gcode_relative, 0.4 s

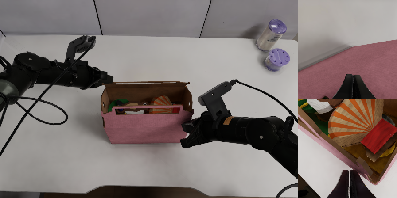R 221 -100 211, 29 56 -78, 58 -75 -32, 0. L 355 113 215, 24 -73 -65, -29 -69 67, 0. Camera 10 5 863, 40 -1 -91, 0 -100 1

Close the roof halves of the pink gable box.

T1 G91 G1 X-0.6 Y-0.1 Z1.5 A0.0 B0.0 C0.2 S0.0
T2 G91 G1 X10.7 Y8.0 Z19.3 A0.4 B-3.3 C-0.9 S15.0
